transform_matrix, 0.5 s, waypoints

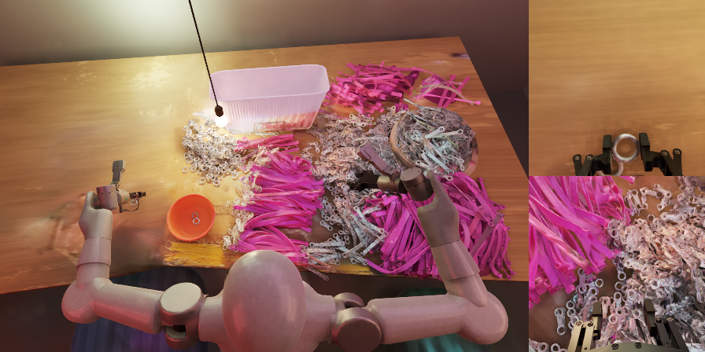R 460 -312 232, 39 41 -82, 73 -68 0, 42. L 441 586 24, 37 8 -93, 20 -98 0, 28. Camera 55 3 1198, 39 2 -92, 3 -100 -1
right matrix: 0.561 0.730 0.390 0.460 0.603 -0.683 0.412 -0.312 0.567 0.004 -0.824 0.232; gripper: 0.042
left matrix: 0.908 0.204 0.367 0.441 0.188 -0.979 0.079 0.586 0.375 -0.003 -0.927 0.024; gripper: 0.028

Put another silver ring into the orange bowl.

right matrix: 0.561 0.730 0.390 0.460 0.603 -0.683 0.412 -0.312 0.567 0.003 -0.824 0.232; gripper: 0.043
left matrix: 0.921 0.110 0.374 0.420 0.101 -0.994 0.044 0.528 0.376 -0.003 -0.927 0.113; gripper: 0.000
